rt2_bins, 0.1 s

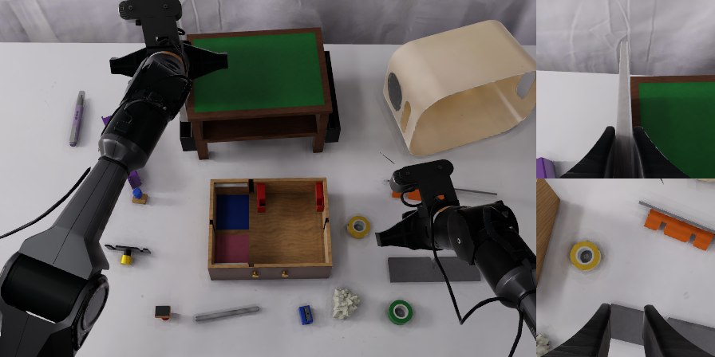R 335 -211 137, 40 11 -91, 24 -97 -1, 22. L 565 161 255, 77 7 -64, 8 -100 -2, 11. Camera -9 8 972, 45 1 -89, 2 -100 0

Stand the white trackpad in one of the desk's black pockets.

0 128 128 128 128 128 128 199 128 128 125 128 127 128 255
